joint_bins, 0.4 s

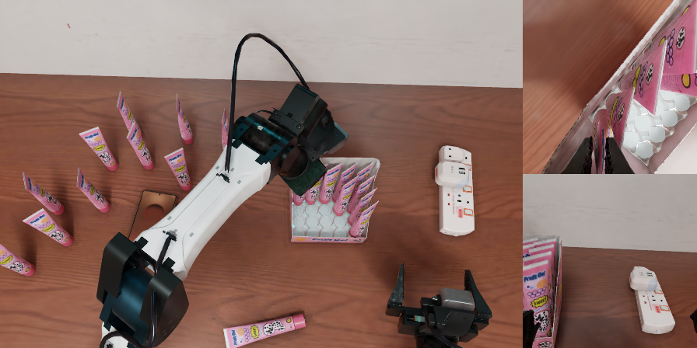R joints 4 1 1 -4 10 -7, 242 -267 196, 99 -12 -6, -11 -98 15, 96. L joints -35 131 125 -59 8 14, 443 -69 155, 27 -34 -90, -77 -64 1, 7. Camera 75 -4 878, 44 2 -90, 4 -100 0

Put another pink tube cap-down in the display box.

128 128 128 128 128 128 255 128 119 128 127 128 129 51
